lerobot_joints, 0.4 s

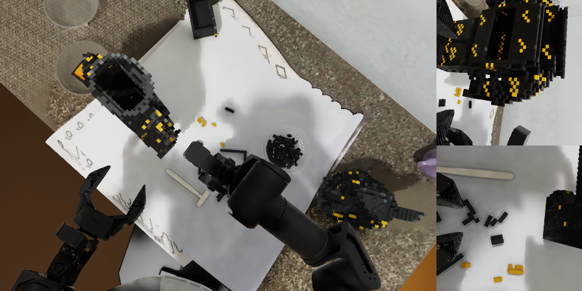R joints -42 -20 60 -113 -42 88 2, 345 46 54, 13 34 -93, 94 -33 1, 33. L joints 73 8 7 -148 9 -3 -6, 262 218 211, 94 -17 -28, -17 -98 2, 92. Camera 292 0 1112, 11 4 -99, 31 -95 0
{"right_j1.pos": -41.8, "right_j2.pos": -19.6, "right_j3.pos": 60.5, "right_j4.pos": -112.9, "right_j5.pos": -41.9, "right_j6.pos": 88.2, "right_j7.pos": 2.4, "right_grip.pos": 36, "left_j1.pos": 73.4, "left_j2.pos": 7.6, "left_j3.pos": 6.8, "left_j4.pos": -148.2, "left_j5.pos": 8.5, "left_j6.pos": -2.7, "left_j7.pos": -6.4, "left_grip.pos": 100}

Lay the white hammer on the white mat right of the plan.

{"right_j1.pos": -35.6, "right_j2.pos": -19.7, "right_j3.pos": 58.7, "right_j4.pos": -118.1, "right_j5.pos": -49.8, "right_j6.pos": 89.4, "right_j7.pos": -9.9, "right_grip.pos": 37, "left_j1.pos": 73.4, "left_j2.pos": 7.6, "left_j3.pos": 6.8, "left_j4.pos": -148.2, "left_j5.pos": 8.5, "left_j6.pos": -2.7, "left_j7.pos": -6.4, "left_grip.pos": 100}
